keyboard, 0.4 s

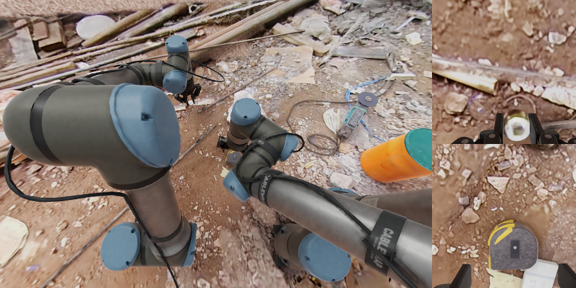R 68 689 255, 0 100 0, 96 0 -28, 87. L -142 711 541, 0 100 0, 89 0 46, 28. Camera 776, -1 92 40, 100 2 0

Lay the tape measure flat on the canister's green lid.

R> d1 f51 w1 e1 x1 L> x28
